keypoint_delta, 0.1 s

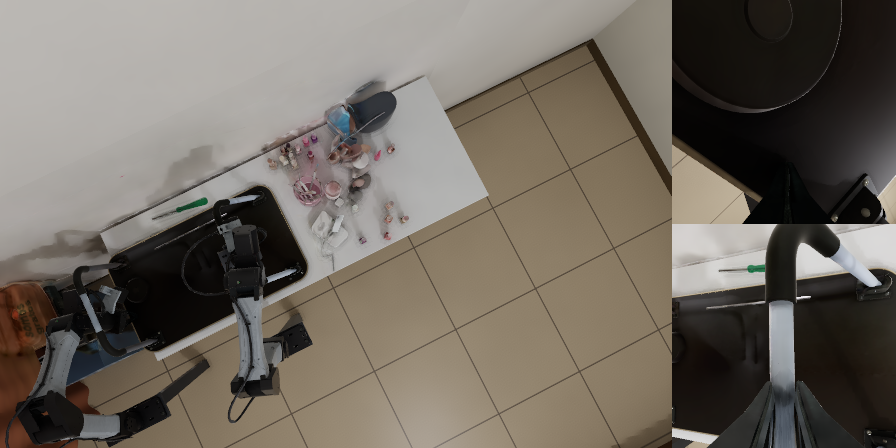R -274 1226 50, -45 83 34, 85 29 43, 15. L -629 1443 -163, 45 89 4, 89 -44 -13, 0. Camera 1466, 1 100 9, 100 -1 0

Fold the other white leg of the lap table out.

R535492519529513511523503508 L500509500495502496495501496
